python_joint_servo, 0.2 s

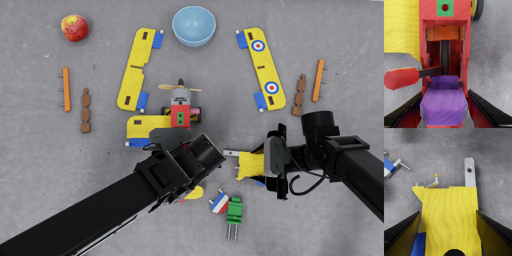R joints 7 102 54 -31 -38 -76, 307 -163 26, 6 63 -78, 100 -9 0, 59. L joints -51 108 79 -44 -21 -49, 308 20 76, 43 1 -90, 2 -100 0, 44. Camera 145 -8 766, 32 0 -95, 1 -100 0
right.servo_j([0.116, 1.782, 0.940, -0.545, -0.662, -1.321])
right.gripper.move(0.059)
left.servo_j([-0.887, 1.893, 1.379, -0.763, -0.369, -0.851])
left.gripper.move(0.044)

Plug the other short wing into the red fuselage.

right.servo_j([0.115, 1.751, 0.963, -0.595, -0.678, -1.321])
right.gripper.move(0.048)
left.gripper.move(0.032)
